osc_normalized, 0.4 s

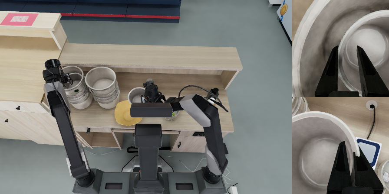R 404 0 261, 76 29 -58, 30 -95 -8, 8. L 514 518 236, 43 15 -89, 49 -86 9, 23. Camera -154 16 1130, 52 -1 -85, -2 -100 0

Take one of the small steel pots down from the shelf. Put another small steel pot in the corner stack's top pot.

[0.000, 0.000, 0.000, 0.000, 0.000, 0.000, 1.00, 0.004, 0.000, 0.055, 0.015, -0.025, 0.003, 0.52]
